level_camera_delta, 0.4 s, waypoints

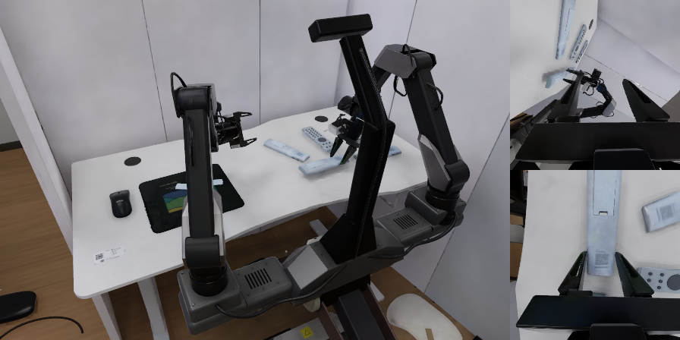R 284 656 982, -44 86 -26, -47 2 88, 49. L -15 525 959, 68 21 70, -21 -86 46, 72. Camera 694, 0 59 81, 100 0 0

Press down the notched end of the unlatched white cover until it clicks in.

R500522512504500501487 L499498501501500500501
